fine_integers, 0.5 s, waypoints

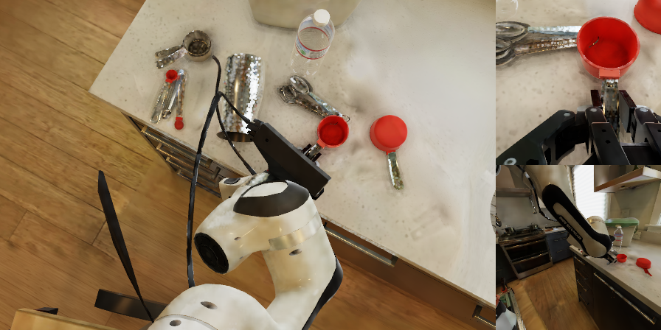R 600 -258 23, 67 -38 -64, -49 -87 0, 18. Camera 384 -175 884, 19 4 -98, 23 -97 1
60038,-25829,2340,25797,-6663,12047,1772

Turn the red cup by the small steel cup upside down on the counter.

58030,-26053,6673,25798,-6664,12047,0
